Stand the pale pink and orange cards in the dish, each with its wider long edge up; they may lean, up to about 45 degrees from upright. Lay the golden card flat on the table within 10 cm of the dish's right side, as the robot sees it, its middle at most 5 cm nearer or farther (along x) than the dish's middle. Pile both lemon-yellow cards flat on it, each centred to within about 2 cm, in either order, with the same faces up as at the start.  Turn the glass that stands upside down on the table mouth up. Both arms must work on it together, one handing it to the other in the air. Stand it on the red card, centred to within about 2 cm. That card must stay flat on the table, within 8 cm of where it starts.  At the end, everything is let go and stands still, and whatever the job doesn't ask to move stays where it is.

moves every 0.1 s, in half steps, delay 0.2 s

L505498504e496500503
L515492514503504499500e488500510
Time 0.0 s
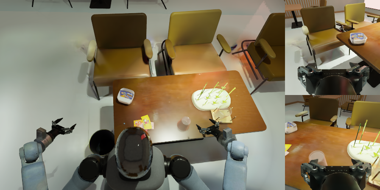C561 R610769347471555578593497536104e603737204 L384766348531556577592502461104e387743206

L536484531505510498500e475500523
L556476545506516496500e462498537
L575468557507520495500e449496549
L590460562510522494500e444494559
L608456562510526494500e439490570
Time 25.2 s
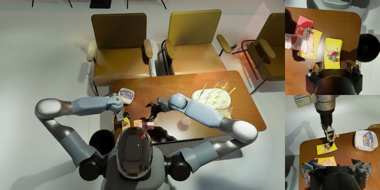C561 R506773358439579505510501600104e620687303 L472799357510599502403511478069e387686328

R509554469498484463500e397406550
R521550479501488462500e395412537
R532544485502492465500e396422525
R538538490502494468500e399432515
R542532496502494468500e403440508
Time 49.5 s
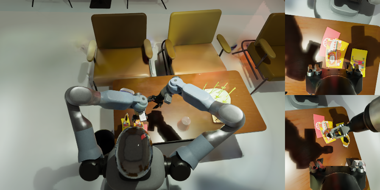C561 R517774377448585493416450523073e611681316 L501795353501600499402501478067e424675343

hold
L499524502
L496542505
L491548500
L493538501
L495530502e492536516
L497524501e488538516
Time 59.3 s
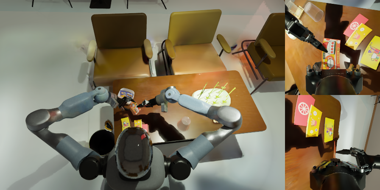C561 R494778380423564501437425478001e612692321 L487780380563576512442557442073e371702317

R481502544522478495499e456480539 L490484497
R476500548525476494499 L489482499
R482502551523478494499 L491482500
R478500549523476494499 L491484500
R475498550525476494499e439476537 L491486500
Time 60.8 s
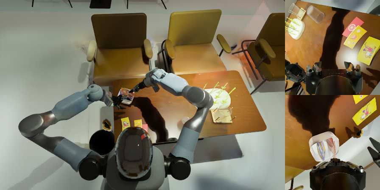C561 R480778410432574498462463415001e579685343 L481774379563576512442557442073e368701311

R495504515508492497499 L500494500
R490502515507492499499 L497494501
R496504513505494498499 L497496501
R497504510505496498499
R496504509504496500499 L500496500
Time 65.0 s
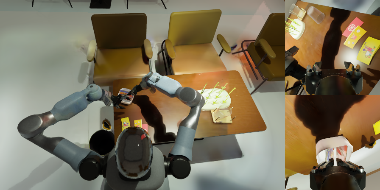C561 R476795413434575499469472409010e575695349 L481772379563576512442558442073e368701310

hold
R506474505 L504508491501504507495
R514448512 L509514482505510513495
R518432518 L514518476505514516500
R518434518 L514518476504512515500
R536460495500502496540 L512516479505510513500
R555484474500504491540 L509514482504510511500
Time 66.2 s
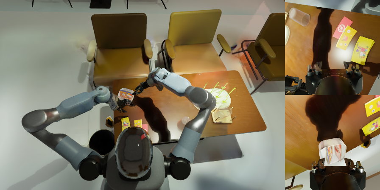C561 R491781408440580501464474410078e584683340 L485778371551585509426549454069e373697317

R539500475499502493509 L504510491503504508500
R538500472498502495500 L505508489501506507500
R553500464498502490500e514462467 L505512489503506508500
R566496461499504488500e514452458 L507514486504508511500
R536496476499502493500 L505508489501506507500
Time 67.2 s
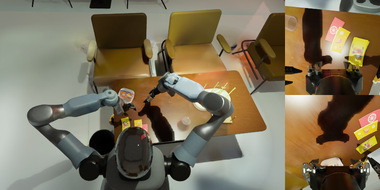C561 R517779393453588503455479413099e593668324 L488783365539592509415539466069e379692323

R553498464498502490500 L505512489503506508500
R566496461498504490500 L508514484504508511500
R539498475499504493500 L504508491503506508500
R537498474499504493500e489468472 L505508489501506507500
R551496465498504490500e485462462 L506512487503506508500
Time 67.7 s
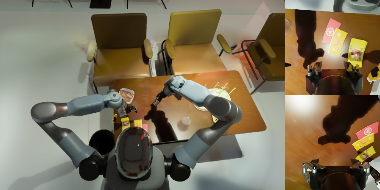C561 R528778386459591504451481415099e595662315 L489785362534594509410535472069e383690326

R564496460499504488500 L507514486504508511500
R539498475499502493500 L504508491501506507500e520482510
R540498473498502495500e491476473 L506508492504504506500
R554496467498502490500e486468464 L504510491505506509500
R566496461499504488500 L509512482504510511500
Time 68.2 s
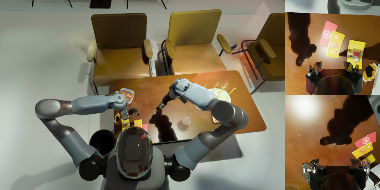C561 R539777379465594504448484416099e595656306 L491787360528596509407529477069e388687330

R539498475499504493500 L504508491502504505500
R538498472499504493500e486478473 L504508491502504505500
R553496466498504490500e481472466 L505510489503506508500
R564496460496504489500 L508514484504510511500
R541498476499502493500 L506508492504506506500
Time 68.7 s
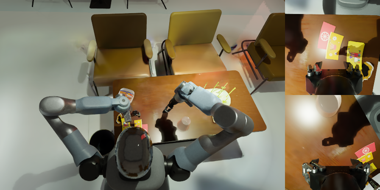C561 R554776370474597504444488418099e593650297 L492790356521597510404522484069e394684333

R539498475499504493500 L506508492504506506500
R554496467498504490500e483478467 L505510489505506509500
R564496460498504490500e479476461 L508512484504508511500
R541496476499502493500 L504506491502506505500
R540498473499504493500 L506506492502506505500
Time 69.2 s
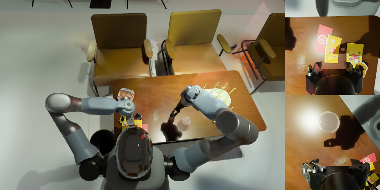C561 R565775364481598504441492420099e591646290 L494792353515598512402516489069e400682336

R554496467500504491500 L507510490503506508500
R559496462498504490500 L509512487504508511500
R536496476498504495500e483486480 L506508492504506506500
R530496479498504495500e480486486 L506506492503504504500
R533498478499502493500 L505506494502504505500
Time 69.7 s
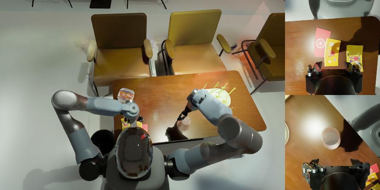C561 R576774357487599503438495422099e590643282 L495794350509599513401510495069e407680339

R530498479 L505506494502504505500
R523498485500502496500 L504504495501504503500
R521498488 L504504497501502503500
R519500489 L504502497e517492502
R513500491499502497500 L503502499501502503500
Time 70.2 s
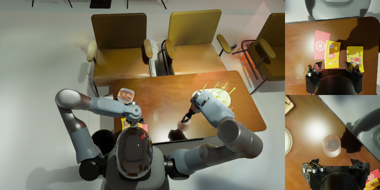C561 R583773352492600503437497423099e588642279 L496795349506599514400507498069e411679341

R511500492 L502502501
R511498492
R512498493 L500502500
R510500494 L500502500501502503500
R510500494499500497500e489494499 L500504500
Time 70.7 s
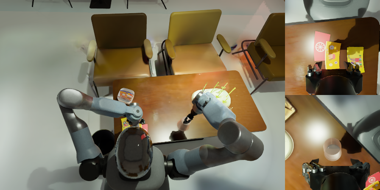C561 R585773351493600503436498423099e587641278 L496796348505599514400506499069e413678341

R504500495e488494501
hold
hold
hold
hold
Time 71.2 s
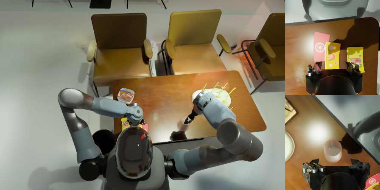C561 R586773350494600503436498423099e586641277 L496796348504599514400504500069e414679342

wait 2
L502524505
L502542510500498500500
L498546508
L498536508
L499528506
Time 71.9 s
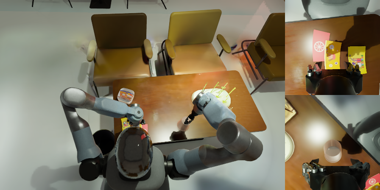C561 R586773350494600503436498423099e586641278 L496802350504599515400504499069e416681344

L501522503
L501518503
L501516503
L501514503
L502512501e495520506
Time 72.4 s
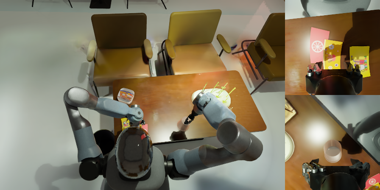C561 R586773350494600503436498423099e586641278 L497808351504599515400504499069e417685346

L500508500e492522507
L501506498
L502506501
L502506501
L500506500
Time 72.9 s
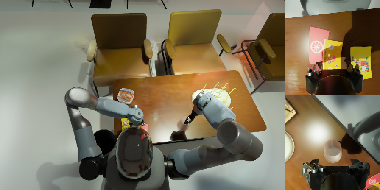C561 R586773350494600503436498423099e586641278 L497810351504599514400504499069e417688347

L501504498
hold
Le495510502
Le495510502
hold
hold
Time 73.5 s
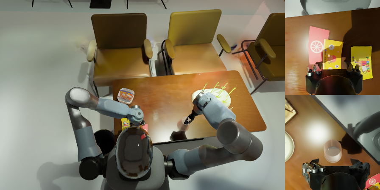C561 R586773350494600503436498423099e586641278 L497810352504599515400504499069e417689347

hold
L501500498
L501496498
L501496498501498498480
L500498500500498500480
L501498498500500500486
L501500498500500500493e495508502
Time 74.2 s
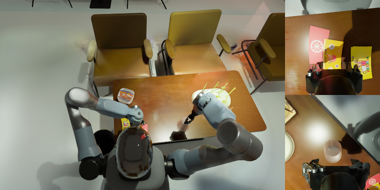C561 R586773350494600503436498423099e586641278 L497810352504599515400504498057e417689347

L501500498500500500493e495508502
L500500496498500499492
hold
hold
hold
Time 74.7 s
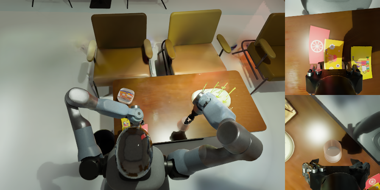C561 R586773350494600503436498423099e586641278 L497810352504599515400505498057e416689347

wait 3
L500480500
L499460502
L508462538503502499490
L514478567504504500490
L512488575504504502490
L512490575
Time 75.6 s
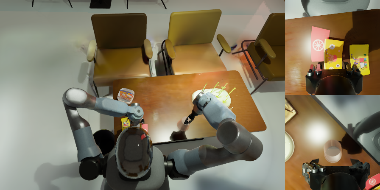C561 R586773350494600503436498423099e586641278 L498805356504599514400504500057e415688346

L512490580502504501490
L511490577
L511494577502502501490
L513496578502504501490
L510496574504502502490
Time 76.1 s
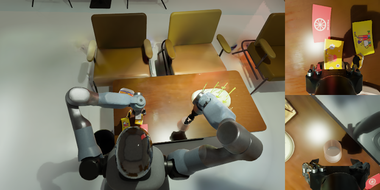C561 R586773350494600503436498423099e586641278 L501803373504599514400503506057e419689348

L512498575504502502490
L513500578502504501490
L512500575502502501490
L509502576502502501490
L512504575502504501490
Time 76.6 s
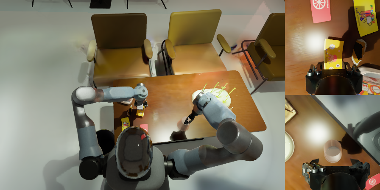C561 R586773350494600503436498423099e586641278 L503803390503599514401501510057e425692351

L509504571e522534513
L507500546502500501490e508532511
L507506535
L510510534501502498490
L506512534
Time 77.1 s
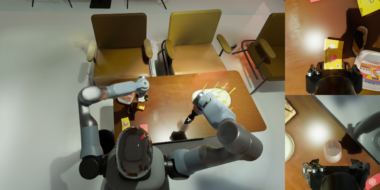C561 R586773350494600503436498423099e586641278 L505804402502599514401500513057e430698353

L504510529502502501490
L504508524e505528507
L504504520e502530505
L504506511
L501506507
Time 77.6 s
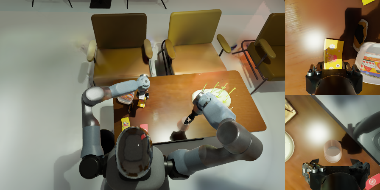C561 R586773350494600503436498423099e586641278 L507807408502599515401500515057e432703355

L500508504
L500508504
L500508504e495522502
L500506504e494524504
L503502504499498497514
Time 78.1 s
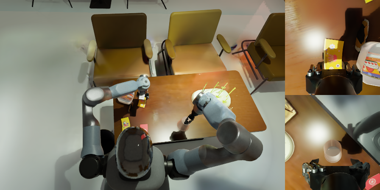C561 R586773350494600503436498423099e586641278 L506809409502599515401499515057e432706355

L502498505501500498514
L499498506500500500511
L500498504
L500498504
hold
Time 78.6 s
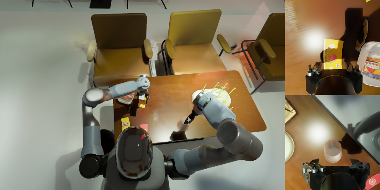C561 R586773350494600503436498423099e586641278 L506810409502599514401500515069e431707355

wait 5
L492468476500496500500
L484438452500492500500
L481448439503494499500
L478476431500494500500
L475494423497494501500
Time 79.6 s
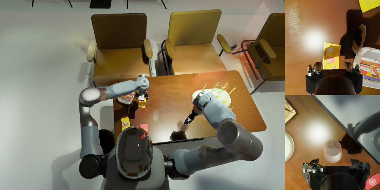C561 R586773350494600503436498423099e586641278 L504802402502599516400501510069e426703354

L484496452
L480496450500496500500e476470486
L471494441500492500500e471464481
L466492432500494500500
L479496452
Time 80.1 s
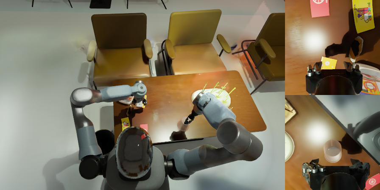C561 R586773350494600503436498423099e586641278 L498800387501599515400501503069e417697350

L475496452499496502500
L465494445499490502500e473468478
L458494435500492500500e467462473
L469494458
L467496457497496501500
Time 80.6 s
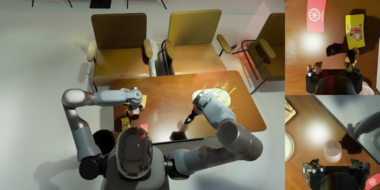C561 R586773350494600503436498423099e586641278 L491799374500599515400501496069e409692346

L460494449498492499500
L454494444500492500500
L466496456e477474475
L473498464499496502500e484474479
L471496472499494502500
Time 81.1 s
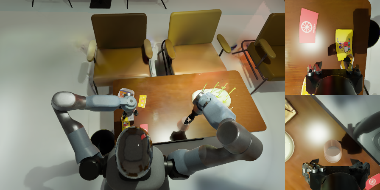C561 R586773350494600503436498423099e586641278 L482797363500599514400501491069e401688340

L474496472
L478496476500496500500
L481498480
L485500481
L488500488500498500500e495486488
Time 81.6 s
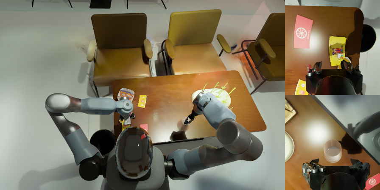C561 R586773350494600503436498423099e586641278 L477796357499599514401501487069e397685336

L491500491e498486490
L491498491
L492500489
L491500491500498500500
L491500491
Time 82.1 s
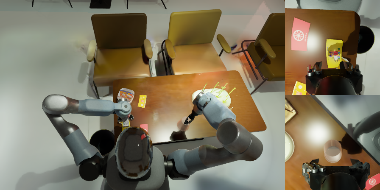C561 R586773350494600503436498423099e586641278 L475796355499599514401501486069e395683334

L496500494
L497500496
hold
hold
L497524492498496499500
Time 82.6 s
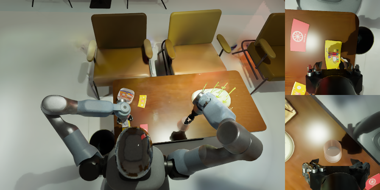C561 R586773350494600503436498423099e586641278 L474796354499599514401501486069e394684334

L497542487498494499500
L496546485497494501500
L500538487
L500526491497498501500
L499522493
L500520500
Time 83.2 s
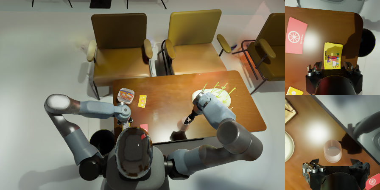C561 R586773350494600503436498423099e586641278 L474805352498599513402500482069e396687336

L499518502
L499514502
L499512502
L499512502
L499512502
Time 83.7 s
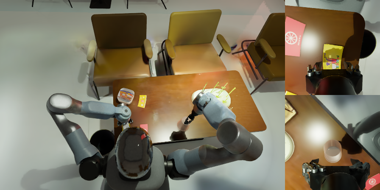C561 R586773350494600503436498423099e586641278 L474808352498599512402500481069e397689338

L500510500
L500508500e506494501
L500506500e506494501
L499502502
L501502503501498498479
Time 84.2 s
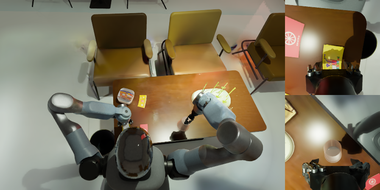C561 R586773350494600503436498423099e586641278 L473810352498599512402500481069e398689338

L501502503501498498479
L499500502500500500485
L498502499500500500491
L498502499500500500491
L500502500500500500491
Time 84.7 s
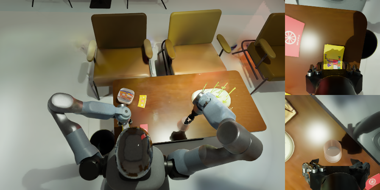C561 R586773350494600503436498423099e586641278 L474810352498599512402501481059e398689338

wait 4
L498482499
L498462499
L523464525502506501490
L546478547503510499490
L552486557501510498490
L549490555500510500490
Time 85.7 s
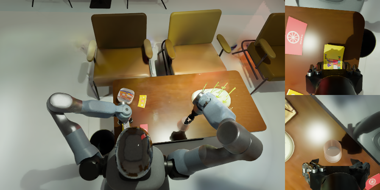C561 R586773350494600503436498423099e586641278 L477805356498599513401500485059e400686339

L550490558500510500490e552490521
L550490558501510498490e548490519
L544490564503510499490
L544492564503512499490
L543494561501510498490
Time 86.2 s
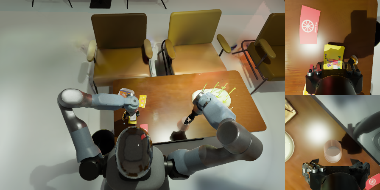C561 R586773350494600503436498423099e586641278 L489803369499599512400500495059e412686344

L540496564501510498490
L537498569501510498490
L535498569500510500490
L533500570500510500490
L531500573501510498490
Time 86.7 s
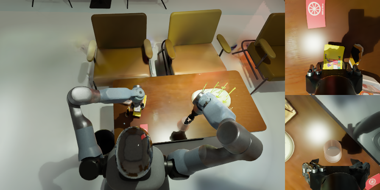C561 R586773350494600503436498423099e586641278 L498803385501599512400500506059e421688349

L526502569501508498490
L516500544
L515506534501504498490e505534512
L515510532501506498490e505542513
L516512530499504497490
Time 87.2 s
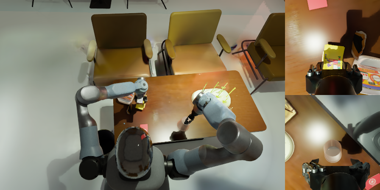C561 R586773350494600503436498423099e586641278 L503804399502599513401500514059e429694352

L514508527498504499490
L512506521
L509504518501502498490
L506508510e495528506
L504510502e491532505
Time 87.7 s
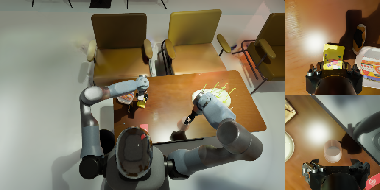C561 R586773350494600503436498423099e586641278 L505806405503599512402500517059e431699354

L504512495
L503508499
L502508501
L502508501
L502504501e494522504
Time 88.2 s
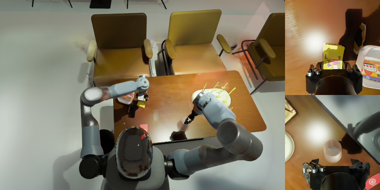C561 R586773350494600503436498423099e586641278 L505808405503599512402501518059e430703355

L502502501500500500514e495520502
L504500497498500499512
L502498501500500500508
hold
hold
